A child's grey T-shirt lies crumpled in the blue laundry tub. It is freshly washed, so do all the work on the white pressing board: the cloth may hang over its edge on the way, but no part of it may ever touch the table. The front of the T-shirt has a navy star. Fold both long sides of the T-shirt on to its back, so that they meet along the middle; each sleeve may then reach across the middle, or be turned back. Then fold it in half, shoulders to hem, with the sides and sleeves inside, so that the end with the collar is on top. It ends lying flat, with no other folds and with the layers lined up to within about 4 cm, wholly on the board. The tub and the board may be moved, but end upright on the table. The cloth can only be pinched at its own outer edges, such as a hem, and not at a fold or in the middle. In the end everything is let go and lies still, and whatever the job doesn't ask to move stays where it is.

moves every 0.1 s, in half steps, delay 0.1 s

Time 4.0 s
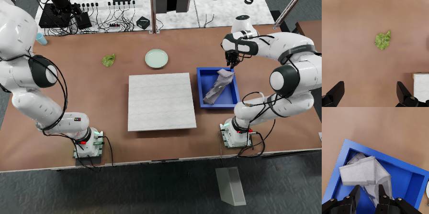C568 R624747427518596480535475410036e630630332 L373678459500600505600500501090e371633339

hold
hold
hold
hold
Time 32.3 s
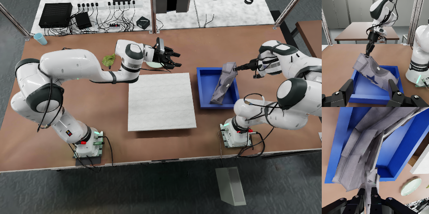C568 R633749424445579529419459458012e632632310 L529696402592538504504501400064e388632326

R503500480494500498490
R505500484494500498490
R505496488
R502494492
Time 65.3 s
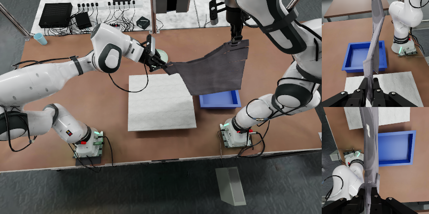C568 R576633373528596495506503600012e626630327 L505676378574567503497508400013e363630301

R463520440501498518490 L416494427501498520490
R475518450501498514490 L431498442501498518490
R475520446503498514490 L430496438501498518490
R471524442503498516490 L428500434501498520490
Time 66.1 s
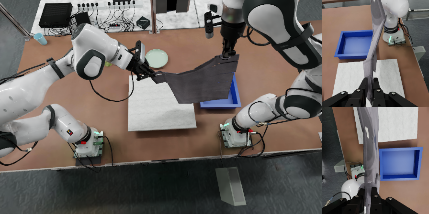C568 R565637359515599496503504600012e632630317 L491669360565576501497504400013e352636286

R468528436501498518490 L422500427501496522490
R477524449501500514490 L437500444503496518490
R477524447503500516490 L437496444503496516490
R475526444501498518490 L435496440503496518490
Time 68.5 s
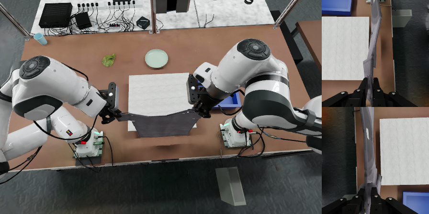C568 R537664312480598499495500600012e654644288 L455665308532595499504498400013e336654267

R500524498499498512490 L472542494504500508490
R502520496499498512490 L472540494506500508490
R502516496499496512490 L474536494506500506490
R504514496501496512490 L474534494506500506490
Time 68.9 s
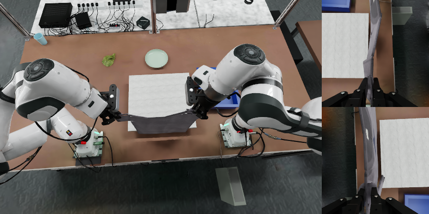C568 R535669312478598498496501600012e655645287 L454669308530595499504498400013e335654266

R504512496501496512490 L474534496504500506490
R504510496501496510490 L476532497504500506490
R506506496501494510490 L478528497504500506490
R506500496501494510490 L480524497504500506490
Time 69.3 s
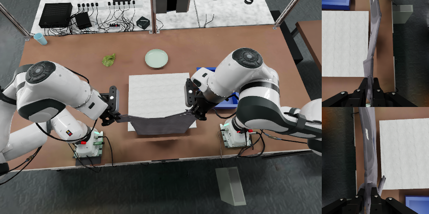C568 R535671312478597499497501600012e656646287 L453670308529596499504498400013e334655266

R508496498499494510490 L482522497506500504490
R508494496499494510490 L482520497506500504490
R508492496499494510490 L482520497506500504490
R508492498501496510490 L482518497
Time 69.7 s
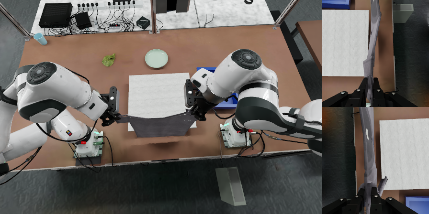C568 R534672312477597498496501600012e657646286 L452672308528596500504499400013e334656265

R510492499502496508490 L488512499
R510494501 L492506500
R508498500
hold
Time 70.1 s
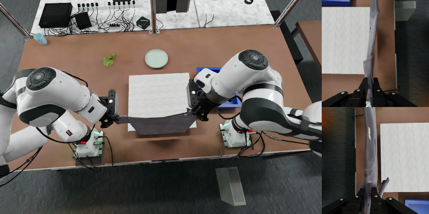C568 R535671312473596499494499600012e659648285 L451673307527596502505500400013e333658264

hold
R496502502 L504498502
R496500500 L504498502
R496498500 L504498502
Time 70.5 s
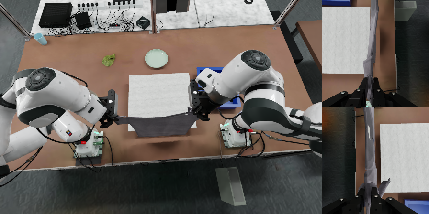C568 R536671312473596499494499600012e660648285 L450673307527596502505501400013e333658264

R496498500 L504498502
R496498500 L504498502
R496498500 L504498502
R496498500 L504498502
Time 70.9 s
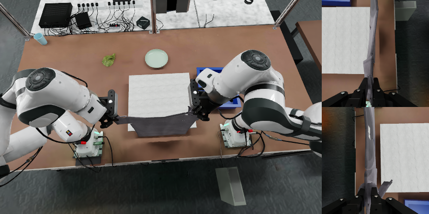C568 R536671312473596499494499600012e660648285 L450673307527596502504501400013e333658264

R496498500 L504498502
R496498500 L504498502
R496498500 L502498502
R496498500
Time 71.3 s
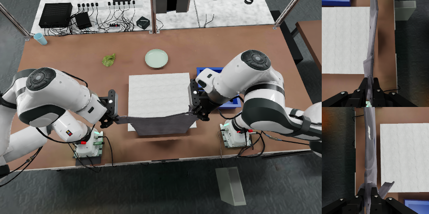C568 R536671312473596499494499600012e660648285 L450673307527596502504500400013e333658264

R496498500
R496496498 L502496500
R496496498 L502496500
R498498498 L502496500
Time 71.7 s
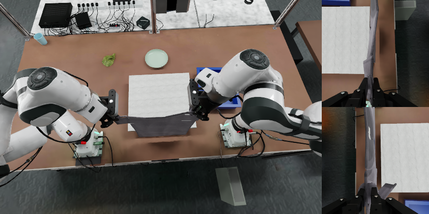C568 R536671312473596498494500600012e660648285 L451674308527596501504500400013e333658264

L500496500
hold
hold
hold
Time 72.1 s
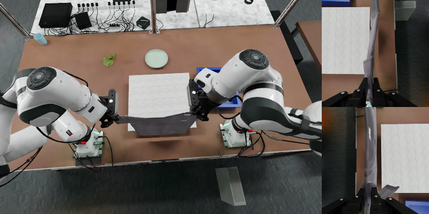C568 R535671312473596498493500600012e659647286 L451673308527596502504500400013e333658264

hold
hold
hold
hold
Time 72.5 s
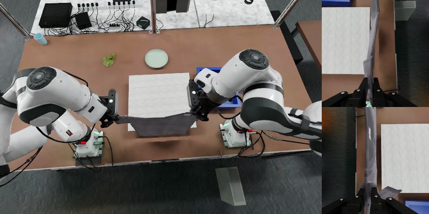C568 R535671312473596498493500600012e659647286 L451673308527596501504500400013e333658264

hold
hold
hold
hold
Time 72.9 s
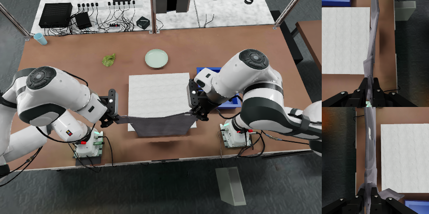C568 R535671312473596498494500600012e659647286 L451673308527596501504500400013e333658264

hold
hold
hold
hold
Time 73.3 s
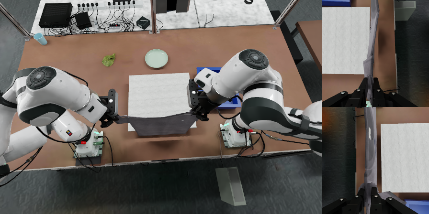C568 R535671312473596498494500600012e659647286 L451673308527596501504500400013e333658264

hold
hold
hold
hold
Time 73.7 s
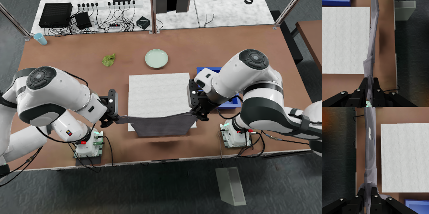C568 R535671312473596498494500600012e659647286 L451673308527596501504500400013e333658264

hold
hold
hold
hold
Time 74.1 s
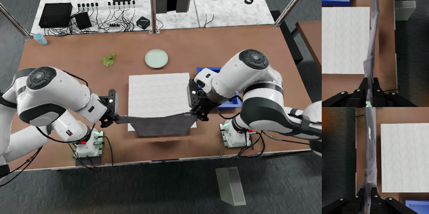C568 R535671312473596498494500600012e659647286 L451673308527596501504500400013e333658264

hold
hold
hold
hold
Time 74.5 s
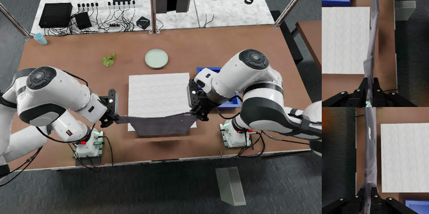C568 R535671312473596498494500600012e659647286 L451673308527596501504500400013e333658264

hold
hold
hold
hold
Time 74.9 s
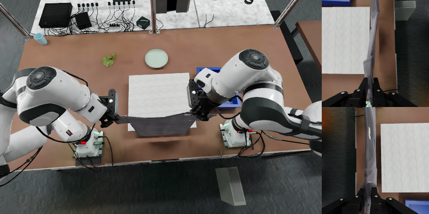C568 R535671312473596498494500600012e659647285 L451673308527596501504500400013e333657264

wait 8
R498502530 L500500528
R496502560 L499500558
R496500574 L500500572
R493502588 L503502586
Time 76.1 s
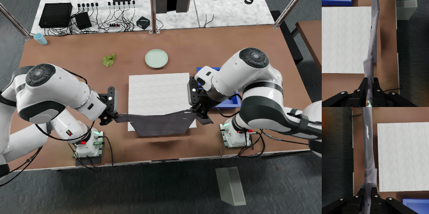C568 R536671316474596501496498600012e658647285 L449672312527596502504501400013e334657265

R488506593494496500490 L508506595
R485508585494494500490 L511506589
R479520587494492500490 L513516589
R477530589494492500490 L511524589
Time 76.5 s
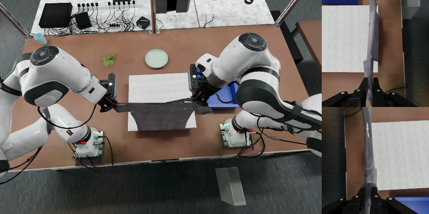C568 R537670330474596502498498600012e655645287 L448672326526597501504500400013e337652268

R477534581494492500490 L509528581
R477548577494492500490 L509544577
R480562573496492500490 L508558573
R480564563496492502490 L508562565
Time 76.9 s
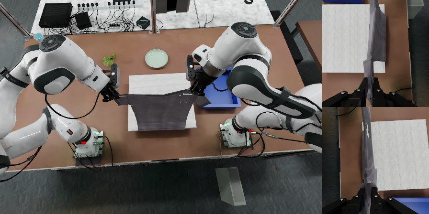C568 R536674342474597501498499600012e653643290 L449677338526597500504499400013e339649270

R482572563496494500490 L506568566500498498490
R482574567494494500490 L506570568
R482574567492494500490 L504568570498498498490
R482576571490494499490 L506570574496496498490
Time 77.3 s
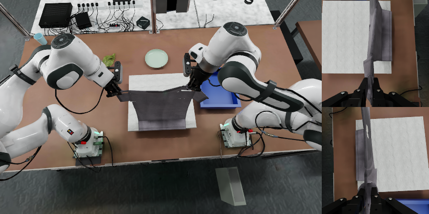C568 R535682350475597500498499600012e651641292 L449685346525597499504498400013e341647272

R480578573488494499490 L505570576496496498490
R480580575488494499490 L505570578496496500490
R480582575488494497490 L505572578496496500490
R480584575488496497490 L505572578494496500490
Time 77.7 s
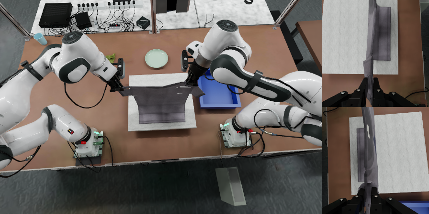C568 R535691361475597497499503600012e647638296 L448694356525597497505495400013e345643276

R478584573486496497490 L505572578494496500490
R478586571484496497490 L503572578492496502490
R478586571482496497490 L503572576492494502490
R478588571480496495490 L505572576490494501490
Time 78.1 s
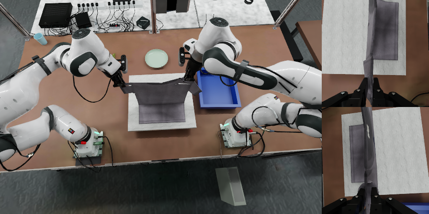C568 R534701372476597492501508600012e642634303 L448705367524597492506491401013e351638283

R478590569478496495490 L505572576488494503490
R476588569476496495490 L505572576486492503490
R472586568476496495490 L507568579486492503490
R470584570476498495490 L511566581486492503490
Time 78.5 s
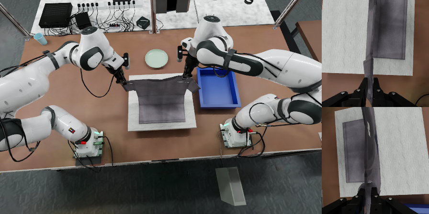C568 R535711383478596483503518598012e635631314 L447716377522596486510483402013e358633293

R468586570476498495490 L511566581486494503490
R468588570476498495490 L513566581484494505490
R468590570476498495490 L513562577484494505490
R468590570476496495490 L514560573486492503490
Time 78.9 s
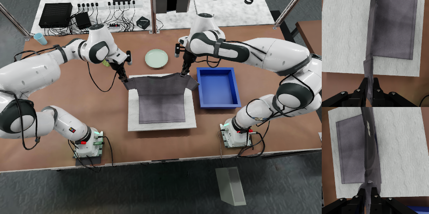C568 R534721393480595474506528596012e628630328 L446726388520596478513475404013e366629306

R470592568476496495490 L514556569486492503490
R470594566474496494490 L512552565486492503490
R472594562474496492490 L512550563486494503490
R473590556474496492490 L513544557486494501490
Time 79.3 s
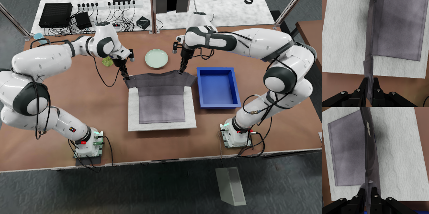C568 R533732406481592465510537592012e620632345 L446736399518594471518468407013e375629321

R474574539480494495490 L514532541488496501490
R474568531482494495490 L512526531488496501490
R477560523484494495490 L513518525490496499490
R479556517486494495490 L511514521492496500490
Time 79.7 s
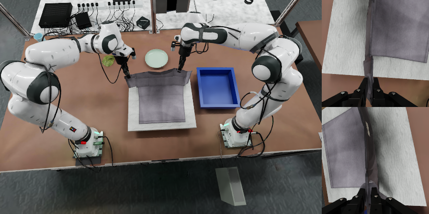C568 R532740414482589458512544589012e615636357 L446742405516593466520464409013e380631330

R479552515486494497490 L511512519492496498490
R479552509488494497490 L511510515492496498490
R482550505488494497490 L511508511492498498490
R482548503490492495490 L514506509492498498490
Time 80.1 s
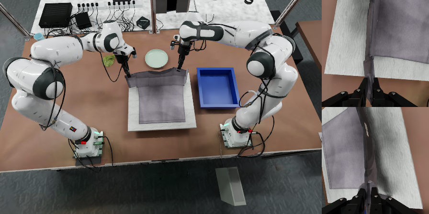C568 R531743418482588455513547587012e613639363 L446745408516592464521462410013e382632335

R482546501490492495490 L514504509494498498490
R482546499490492497490 L514504509494496498490
R482546499490494497490 L512504509494496498490
R482544495490494497490 L512502505494496498490
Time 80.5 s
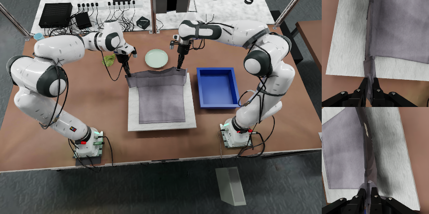C568 R531744420483587454513548586012e612641366 L446746409515592463522460411013e383633337

R483540491492492498490 L512500501496498496490
R483536487494492498490 L512496499
R483534485494492498490 L512494497
R485534483494492498490 L512494497
